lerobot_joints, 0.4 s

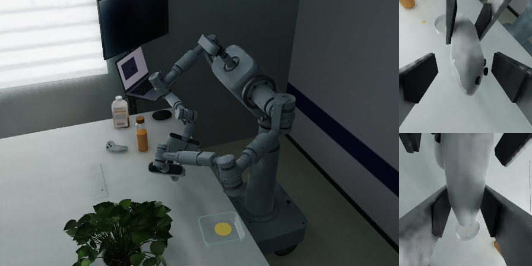R joints 13 109 10 -76 40 102 20, 536 80 154, 33 -5 -94, 86 -40 32, 36. L joints -39 58 21 -90 -136 55 85, 562 132 162, -34 -59 -73, -87 49 0, 76. Base. Head 0 60. Camera 932 1510 1373, -29 -77 -56, -94 35 0
{"right_j1.pos": 13.0, "right_j2.pos": 108.9, "right_j3.pos": 10.0, "right_j4.pos": -75.6, "right_j5.pos": 40.5, "right_j6.pos": 102.4, "right_j7.pos": 19.7, "right_grip.pos": 41, "left_j1.pos": -38.7, "left_j2.pos": 58.2, "left_j3.pos": 21.1, "left_j4.pos": -90.0, "left_j5.pos": -135.9, "left_j6.pos": 54.6, "left_j7.pos": 84.8, "left_grip.pos": 86, "forward.pos": 0.0, "left.pos": 0.0, "turn_left.pos": 0.0, "pan.pos": 0.1, "tilt.pos": 59.9}

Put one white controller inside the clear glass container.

{"right_j1.pos": 13.0, "right_j2.pos": 108.9, "right_j3.pos": 10.0, "right_j4.pos": -75.5, "right_j5.pos": 40.3, "right_j6.pos": 102.4, "right_j7.pos": 19.9, "right_grip.pos": 0, "left_j1.pos": -38.6, "left_j2.pos": 58.3, "left_j3.pos": 21.2, "left_j4.pos": -90.1, "left_j5.pos": -135.8, "left_j6.pos": 54.5, "left_j7.pos": 84.7, "left_grip.pos": 18, "forward.pos": 0.0, "left.pos": 0.0, "turn_left.pos": 0.0, "pan.pos": 0.0, "tilt.pos": 59.9}
